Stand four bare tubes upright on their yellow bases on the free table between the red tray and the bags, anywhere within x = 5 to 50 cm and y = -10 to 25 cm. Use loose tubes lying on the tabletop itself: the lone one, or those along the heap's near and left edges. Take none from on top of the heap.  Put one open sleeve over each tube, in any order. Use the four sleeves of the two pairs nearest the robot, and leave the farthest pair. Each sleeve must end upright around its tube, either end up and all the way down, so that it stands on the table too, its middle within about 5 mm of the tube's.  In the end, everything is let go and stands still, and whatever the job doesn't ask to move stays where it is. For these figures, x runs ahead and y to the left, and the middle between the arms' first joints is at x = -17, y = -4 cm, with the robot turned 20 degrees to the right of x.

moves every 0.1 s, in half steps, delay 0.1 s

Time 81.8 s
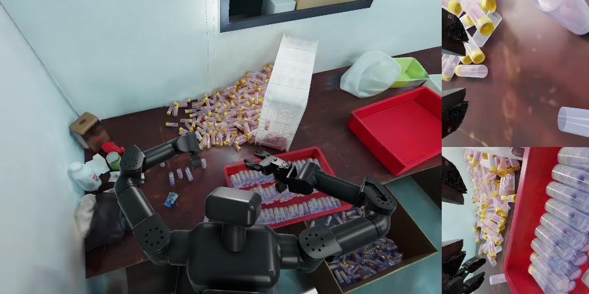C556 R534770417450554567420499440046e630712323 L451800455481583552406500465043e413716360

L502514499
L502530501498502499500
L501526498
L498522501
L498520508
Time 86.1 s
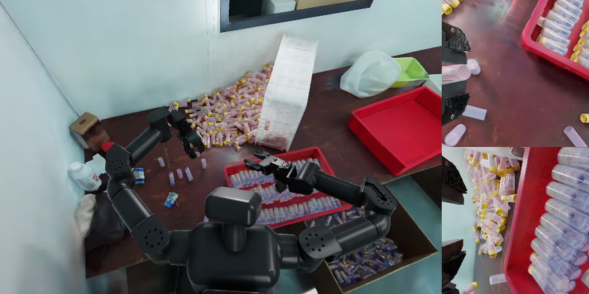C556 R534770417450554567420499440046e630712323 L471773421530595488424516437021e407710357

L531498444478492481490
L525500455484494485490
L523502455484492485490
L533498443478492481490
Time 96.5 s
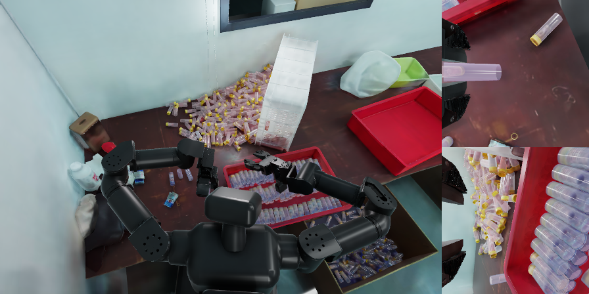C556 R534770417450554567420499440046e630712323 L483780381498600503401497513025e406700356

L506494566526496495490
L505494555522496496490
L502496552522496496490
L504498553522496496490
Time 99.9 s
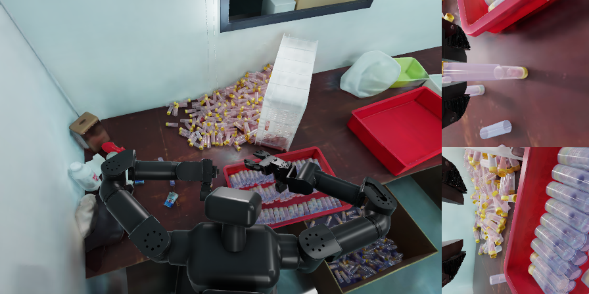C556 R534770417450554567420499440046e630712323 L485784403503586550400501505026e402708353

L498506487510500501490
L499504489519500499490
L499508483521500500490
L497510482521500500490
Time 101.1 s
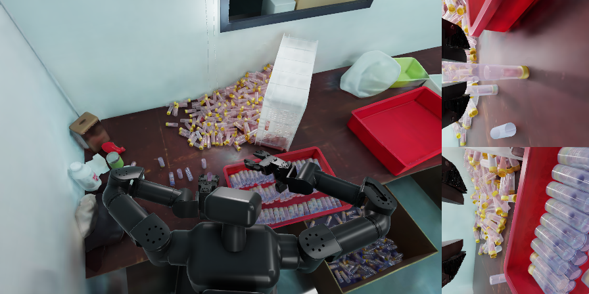C556 R534770417450554567420499440046e630712323 L484787399505562578400501506025e401722350

hold
L499510498506500500490
L499518496511500499490
L498534491510500501490
L500538494510500501490
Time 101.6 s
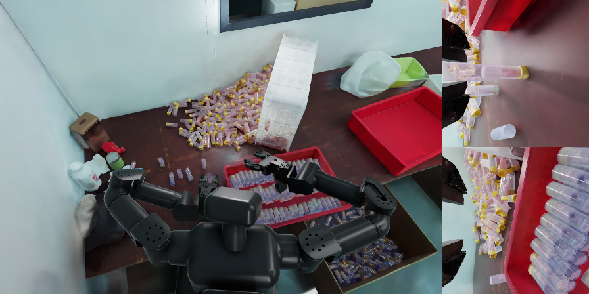C556 R534770417450554567420499440046e630712323 L485789399505556582400501506026e401725350

L498542493
L498536493
L501526498500500500490
L502516499
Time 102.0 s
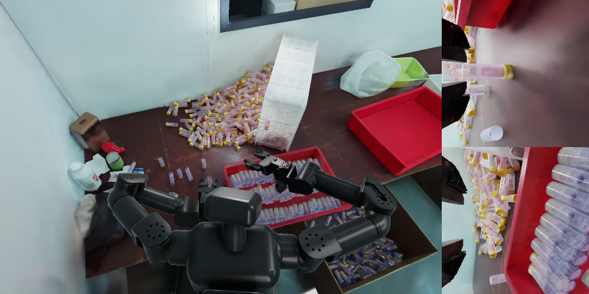C556 R534770417450554567420499440046e630712323 L484795398505555584400500505026e403730350

L501514498
L501514498
L501516498
L502514499
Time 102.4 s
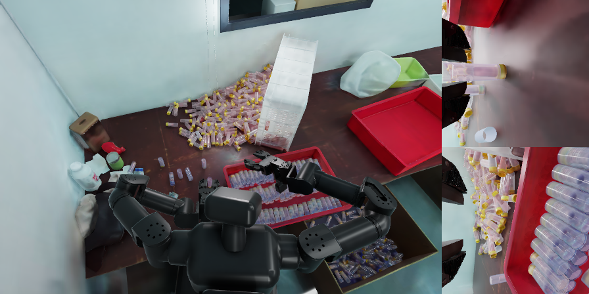C556 R534770417450554567420499440046e630712323 L484798398505554584400500505026e403732349

L502514499e500516492
L501514498e498518491
L498508499500498500519
L498504499500500500519
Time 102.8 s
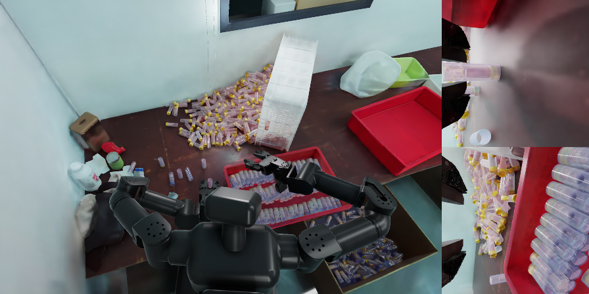C556 R534770417450554567420499440046e630712323 L484800398505554584400500505028e404734348

L501502498500500500515
L500502500500500500506
hold
hold
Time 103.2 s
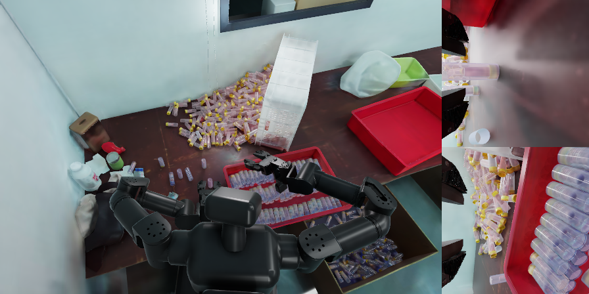C556 R534770417450554567420499440046e630712323 L484801398505554584400500505043e404734348

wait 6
L500486500
L500472500
L497442495
L497422489
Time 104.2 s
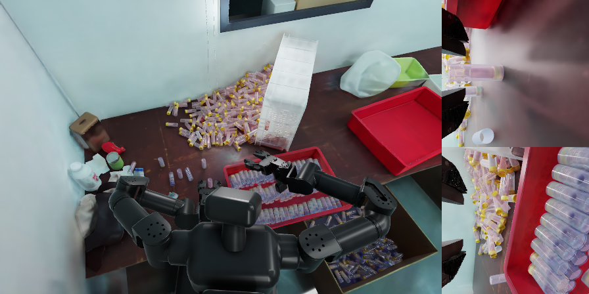C556 R534770417450554567420499440046e630712323 L484797398505555583400500506043e403732348

L499416468
L498422449
L499446454e485500485
L499466466e489508487
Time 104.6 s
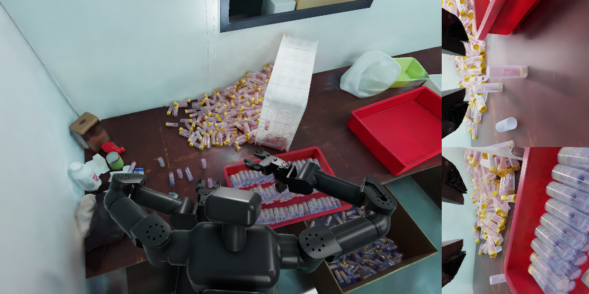C556 R534770417450554567420499440046e630712323 L484781389505554584400500506043e400728348

L497486482
L499494496
L498496501
hold
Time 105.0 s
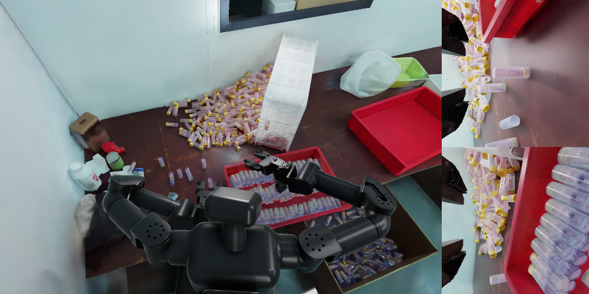C556 R534770417450554567420499440046e630712323 L484780387505555584400501506043e399728347

hold
hold
hold
hold
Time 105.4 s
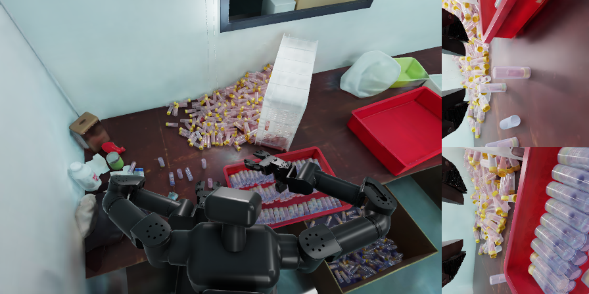C556 R534770417450554567420499440046e630712323 L484780387505555584400501506043e399728347

hold
hold
hold
hold
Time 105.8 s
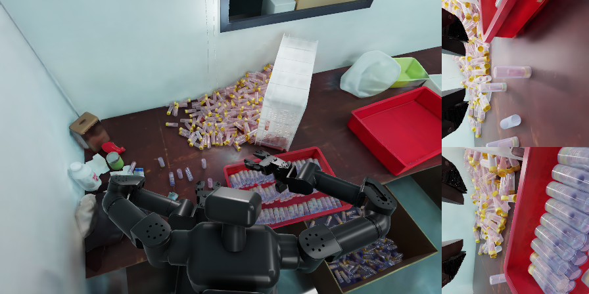C556 R534770417450554567420499440046e630712323 L484779387505554584400500505043e399728346

hold
hold
hold
hold
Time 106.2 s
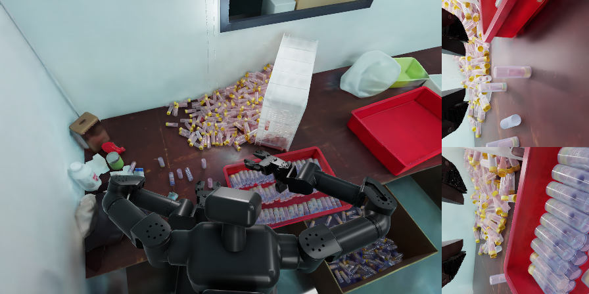C556 R534770417450554567420499440046e630712323 L484779387505554584400500505043e399728346

done
